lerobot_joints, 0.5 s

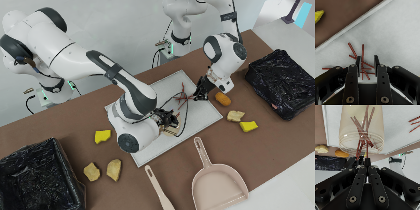R joints 15 28 10 -93 50 107 63, 523 31 133, -38 68 -63, -87 -48 0, 2. L joints -26 3 7 -132 -25 127 -59, 456 218 44, -17 -30 -94, 87 -49 0, 27. Camera 906 -237 961, -46 24 -85, 46 89 0
{"right_j1.pos": 14.7, "right_j2.pos": 28.1, "right_j3.pos": 10.0, "right_j4.pos": -93.0, "right_j5.pos": 49.5, "right_j6.pos": 107.5, "right_j7.pos": 63.2, "right_grip.pos": 2, "left_j1.pos": -26.3, "left_j2.pos": 2.5, "left_j3.pos": 7.4, "left_j4.pos": -131.9, "left_j5.pos": -25.0, "left_j6.pos": 127.4, "left_j7.pos": -59.0, "left_grip.pos": 31}

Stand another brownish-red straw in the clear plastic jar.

{"right_j1.pos": 15.2, "right_j2.pos": 21.9, "right_j3.pos": 9.7, "right_j4.pos": -97.4, "right_j5.pos": 46.4, "right_j6.pos": 109.1, "right_j7.pos": 55.0, "right_grip.pos": 25, "left_j1.pos": -28.5, "left_j2.pos": 2.7, "left_j3.pos": 5.5, "left_j4.pos": -129.6, "left_j5.pos": -17.2, "left_j6.pos": 126.9, "left_j7.pos": -42.9, "left_grip.pos": 21}
